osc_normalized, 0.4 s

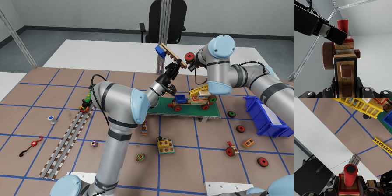R 578 -159 431, 71 2 -70, -51 70 -50, 31. L 613 -87 405, 60 -62 51, 40 -32 -86, 32. Camera -110 57 897, 67 3 -74, 6 -100 1

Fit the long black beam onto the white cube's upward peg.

[-0.008, 0.015, -0.008, 0.000, 0.000, 0.000, 1.00, 0.000, 0.000, 0.000, 0.000, 0.000, 0.000, 1.00]
